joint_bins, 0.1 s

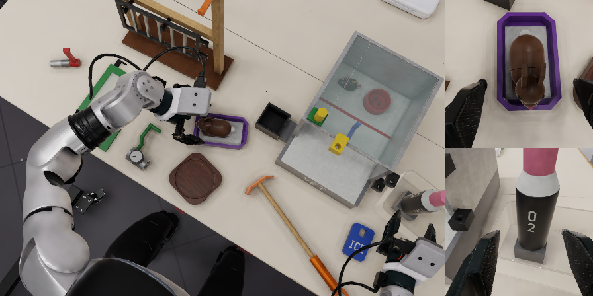R joints -9 -63 7 5 62 6 5, 365 -309 90, 96 9 -27, 9 -100 0, 56. L joints -50 51 -32 9 -20 42 -61, 335 126 49, 24 -60 -77, -92 -40 3, 77. Camera 145 -36 849, 20 12 -97, 52 -85 0

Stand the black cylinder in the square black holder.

128 128 128 128 128 128 128 178 128 128 128 128 128 128 128 238
